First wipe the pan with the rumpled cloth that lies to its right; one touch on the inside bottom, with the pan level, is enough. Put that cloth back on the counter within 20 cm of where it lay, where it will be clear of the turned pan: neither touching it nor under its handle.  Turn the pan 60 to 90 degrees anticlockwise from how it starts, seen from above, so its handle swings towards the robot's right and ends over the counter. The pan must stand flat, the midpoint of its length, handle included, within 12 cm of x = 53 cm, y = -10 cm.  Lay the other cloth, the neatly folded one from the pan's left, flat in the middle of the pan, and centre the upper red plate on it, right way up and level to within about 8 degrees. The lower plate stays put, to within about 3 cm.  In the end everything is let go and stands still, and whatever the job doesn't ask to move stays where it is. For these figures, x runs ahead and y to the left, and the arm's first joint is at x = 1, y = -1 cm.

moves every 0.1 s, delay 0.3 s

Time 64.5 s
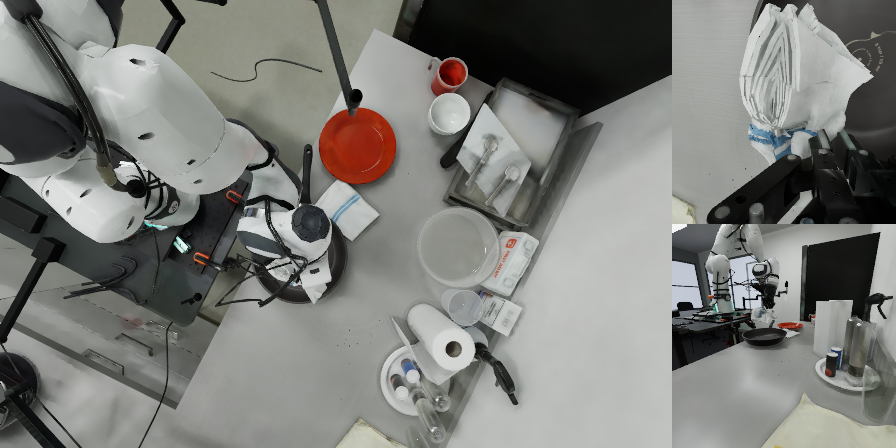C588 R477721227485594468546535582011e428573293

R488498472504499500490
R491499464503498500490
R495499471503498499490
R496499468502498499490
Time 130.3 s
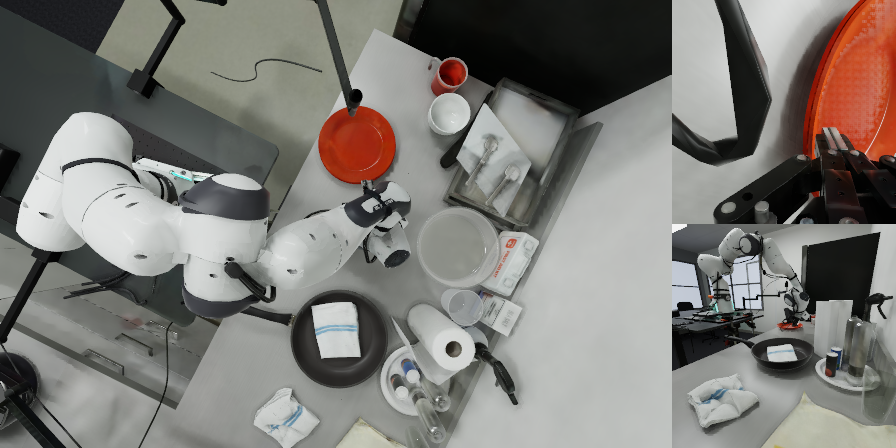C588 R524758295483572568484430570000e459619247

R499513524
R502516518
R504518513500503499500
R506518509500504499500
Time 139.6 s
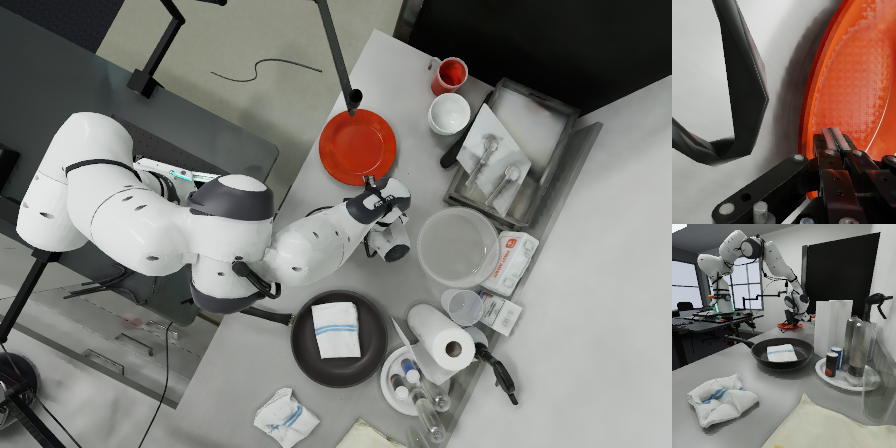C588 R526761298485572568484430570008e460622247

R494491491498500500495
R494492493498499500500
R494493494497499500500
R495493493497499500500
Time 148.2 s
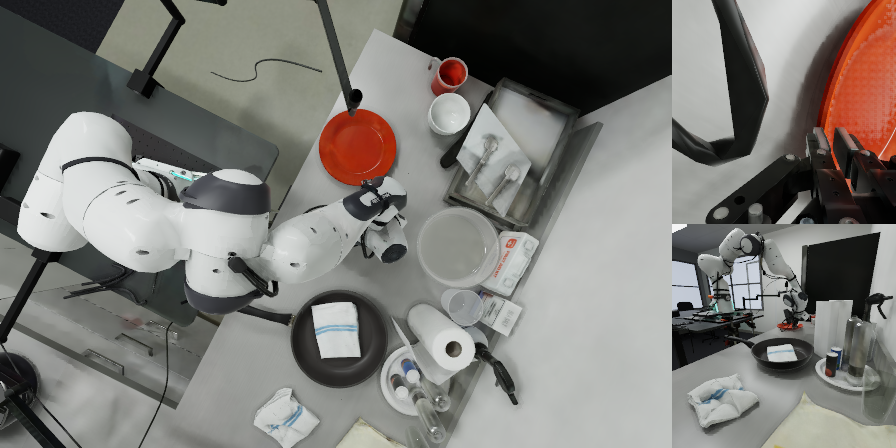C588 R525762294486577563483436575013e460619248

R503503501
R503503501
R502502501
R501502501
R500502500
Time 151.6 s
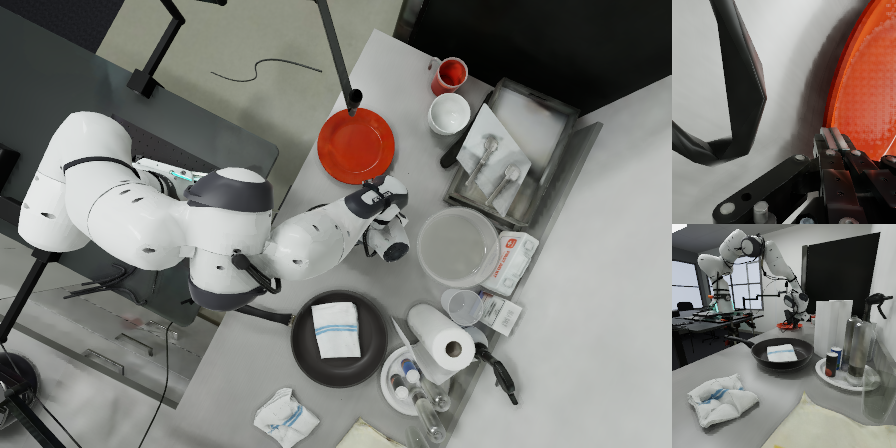C588 R525763295485577563483436575002e461621249

R502470498510501501498
R505465500512501501498
R507462503513501500498
R510463502512501500498
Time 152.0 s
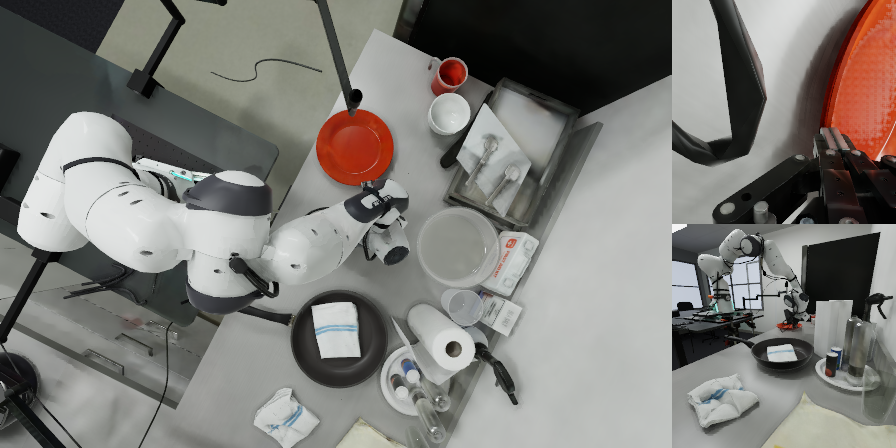C588 R524761293484575565484433573002e460620247

R512465499512501499499
R514472494509501499499
R515479489507502498499
R516486487506502498499
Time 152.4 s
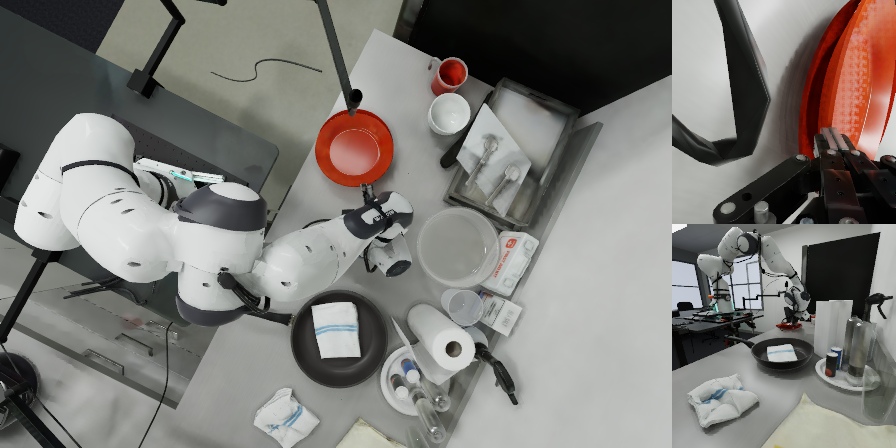C588 R523754291481568571486427567001e458618243

R515491486505501498499
R514494491504501498499
R514500497504501497499
R513504502505501497499
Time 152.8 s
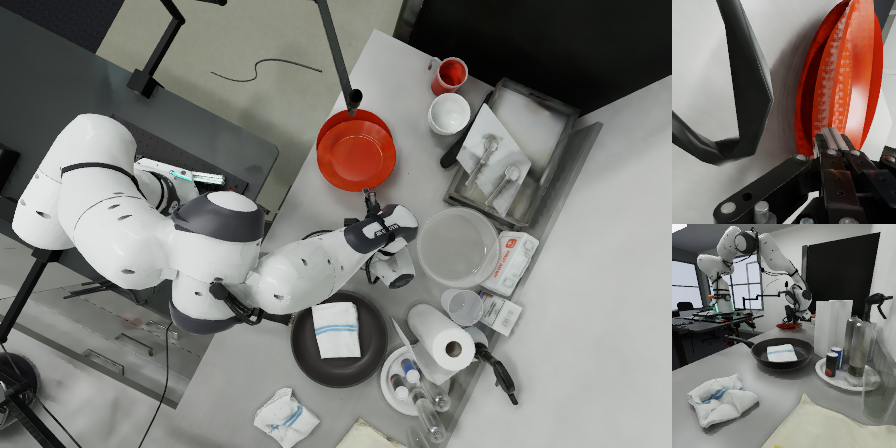C588 R524750286481565573487424564001e456618240

R513506503505501498499
R512505504504501498499
R512506504504501498499
R512507504504501497499
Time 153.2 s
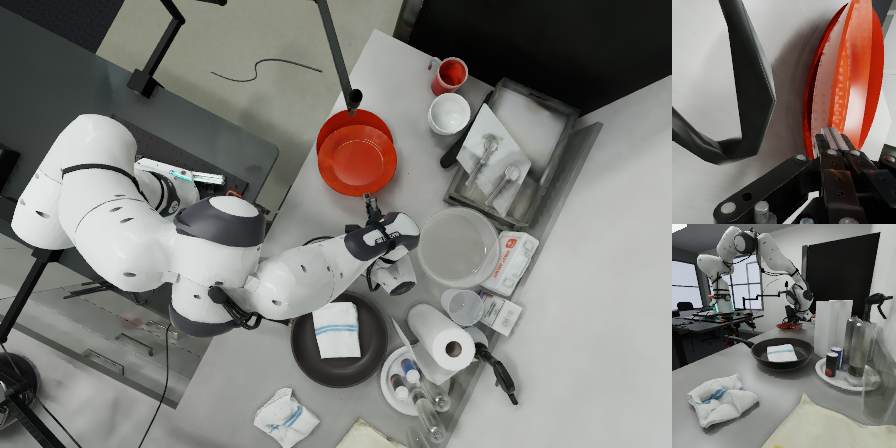C588 R525750283481564574487424563001e456620239

R512508505504501497499
R511508505504501497499
R511506505503501498499
R511503505503501498499
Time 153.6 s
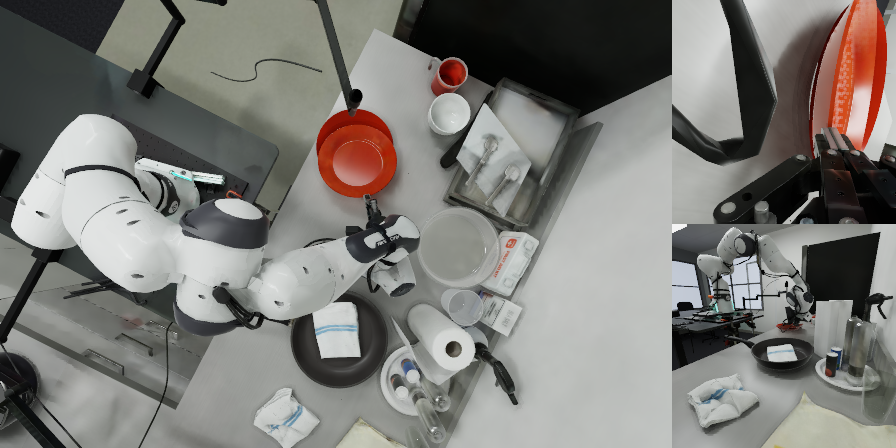C588 R525753282481563575487423562001e457622238

R511501505503501497499
R511501505502501497499
R511501505502501497499
R511501505502501497499
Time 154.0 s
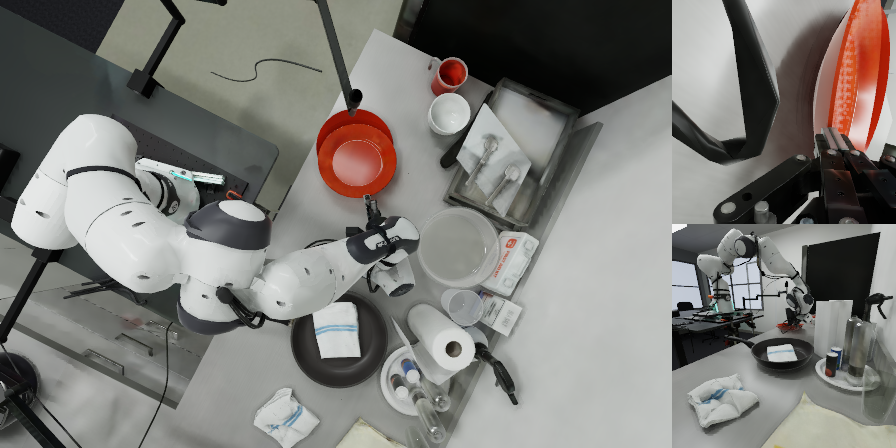C588 R525754282481563575488422562001e457624238

R511501505502501497499
R509501504502501498499
R507500503
R505500501
R503499500
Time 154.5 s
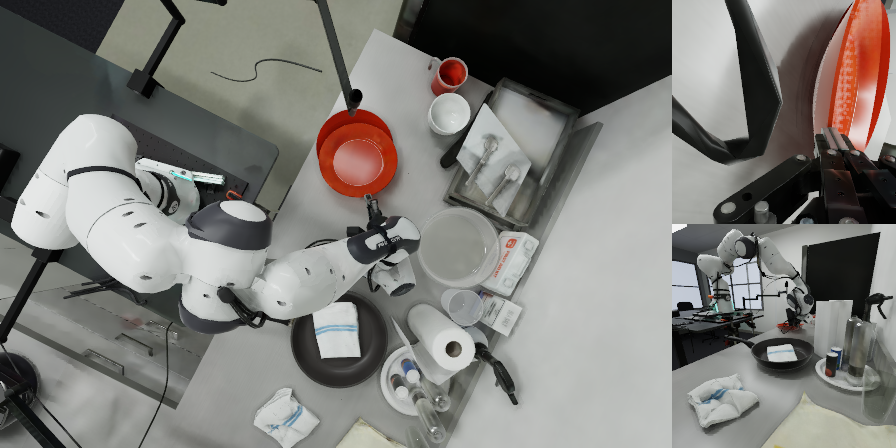C588 R526754283481562576486422561001e457625238

R501498500
R501498500
R500498500
hold
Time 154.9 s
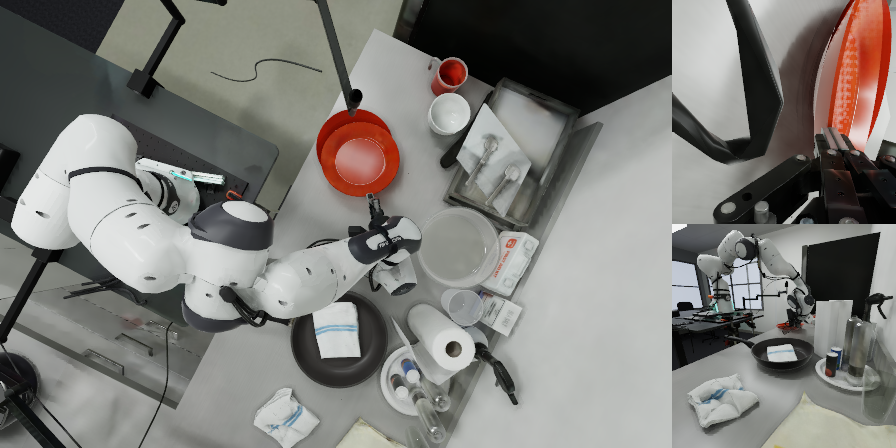C588 R528755283482562576486422560001e457626238

hold
R499498500
R499498500
R499498500
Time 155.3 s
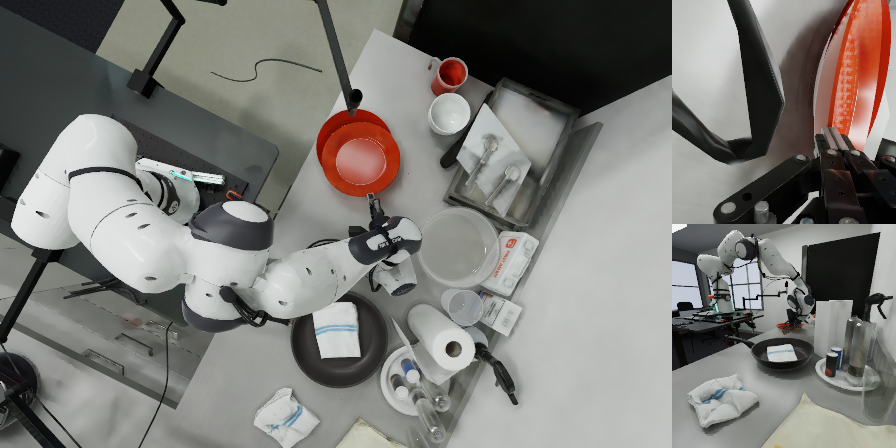C588 R528755283483562577486421560001e457627238

R498498500
R498498500500500500521
R498499500500500500521
R498499500500500500518
R498499500499499500509
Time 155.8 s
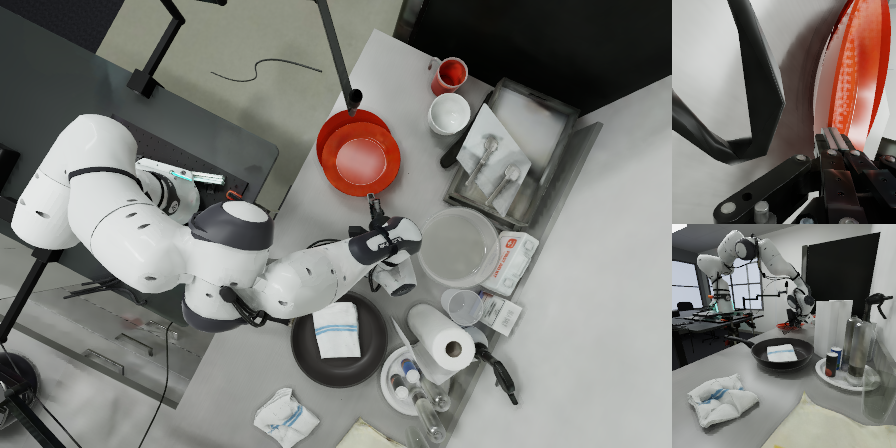C588 R528755283483562577486421560002e457627238

R498499500
R498499500
R497499500
R497500500
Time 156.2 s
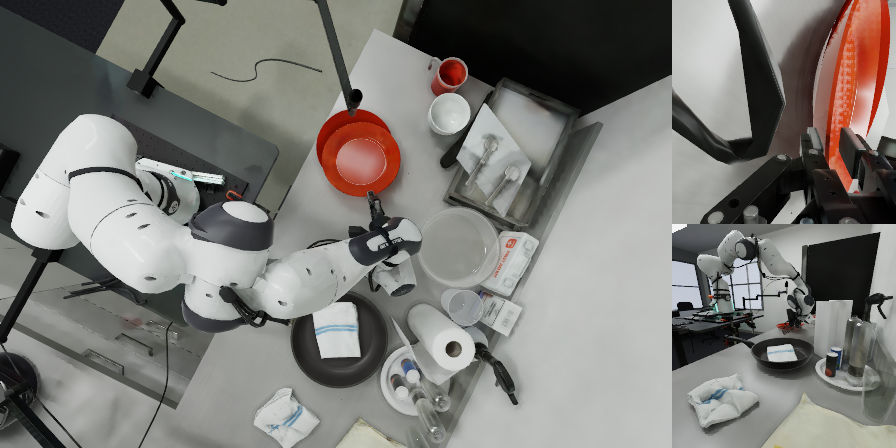C588 R528754283483561577486421560022e457627238

R497500501
R497500501
R497501500
R498503502
R498505503
R499506503
R500508504
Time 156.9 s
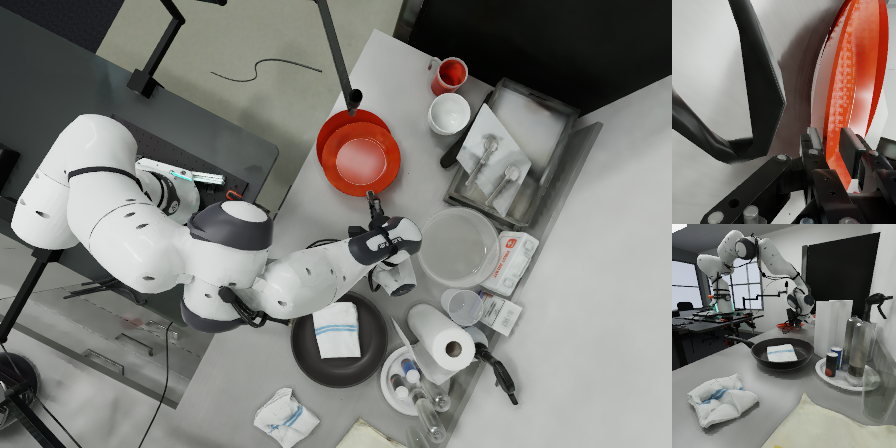C588 R528754284483561577486421560022e457626238

R500510505
R501510504
R502509502
R503507501
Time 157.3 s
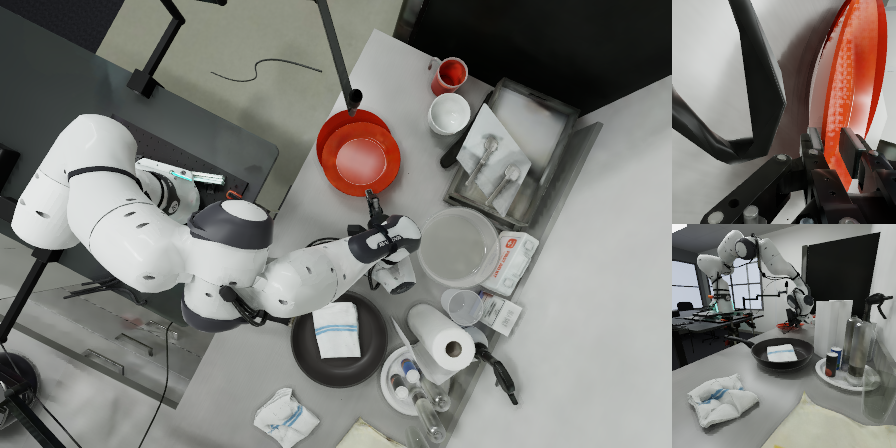C588 R527755285482561577486421560022e457626239

R503507500500501499478
R503507499500501499478
R503507499500501500482
R503506500500501500491
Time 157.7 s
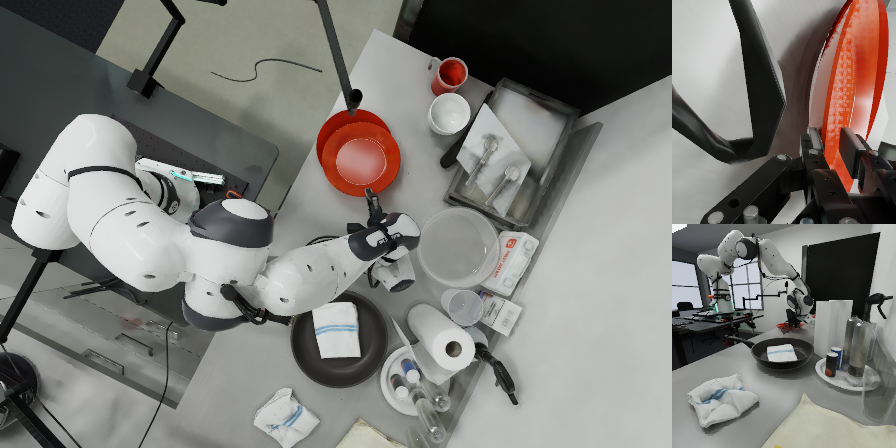C588 R527755286482562577486421560020e458626239

R502505501
R503503500
R503502500
R504501500
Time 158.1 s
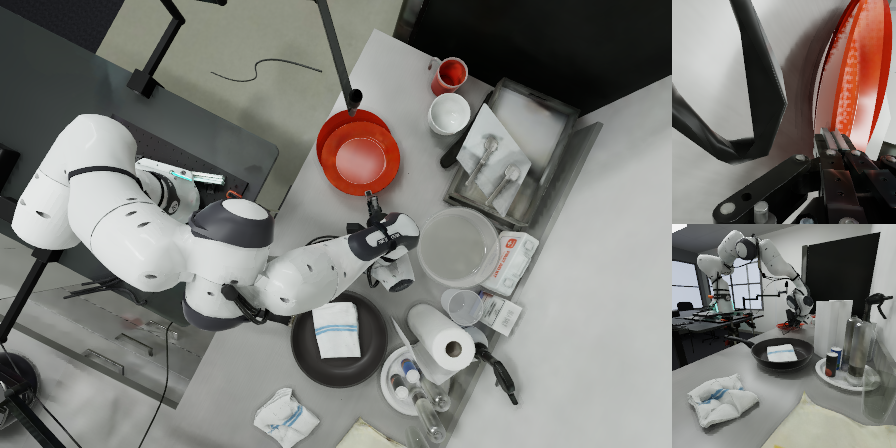C588 R526756286482562576486422560002e458626239

R504501500
R504501500
R504501500
R503501500
R502501500
hold
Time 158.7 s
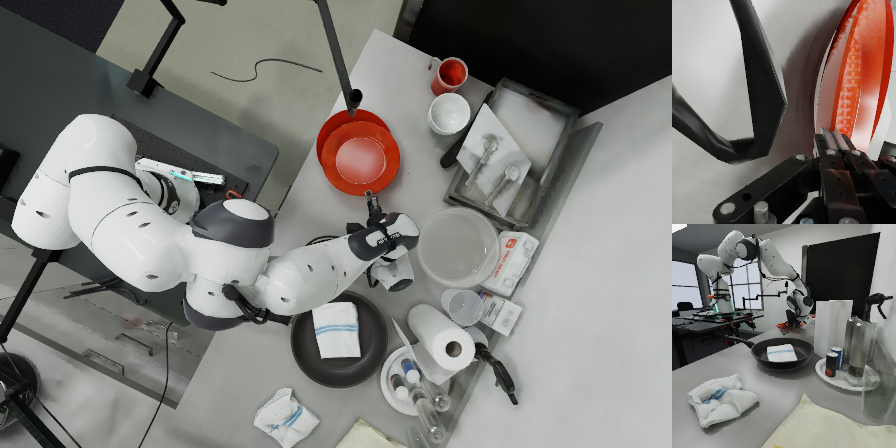C588 R527757286482562577486421560002e458627239

hold
hold
hold
R500486497503500501498
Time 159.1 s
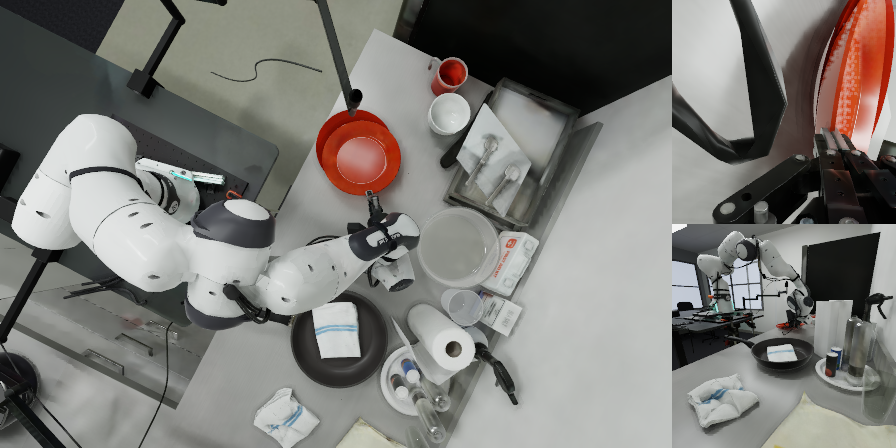C588 R527757286483562577486421560002e458627239

R500472496505500502498
R501458490508500502498
R500446486510500503498
R499440474511500503498
R498438465511500504498
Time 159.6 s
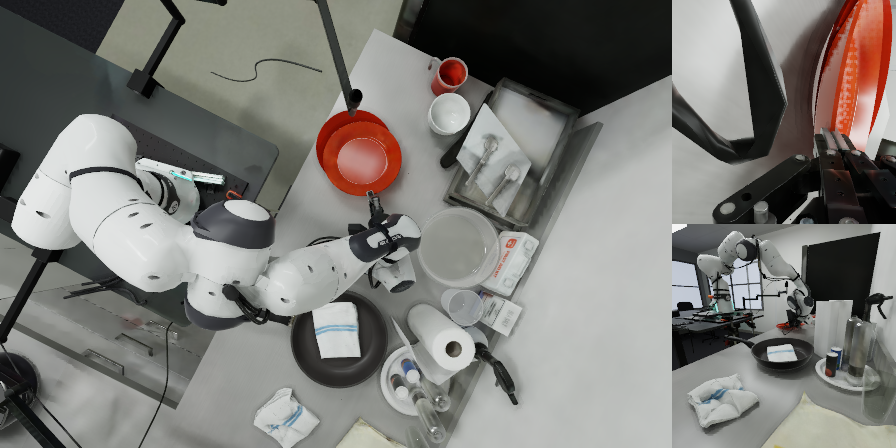C588 R528755285483561577486421559002e458627238

R491448460508505503498
R484459459506510503498
R479469467505511503498
R471474472505513503498
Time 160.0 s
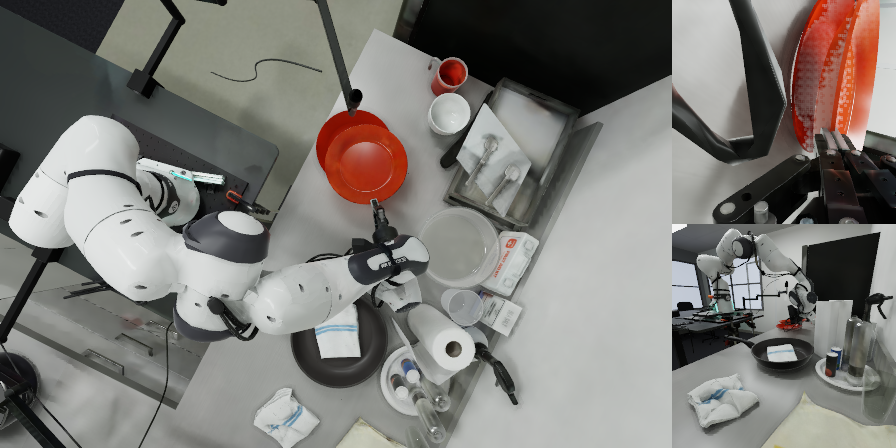C588 R530744276483555582487416553002e454625234

R467477474505515502498
R465479472503516501498
R469480480502513500498
R468480479502513500498
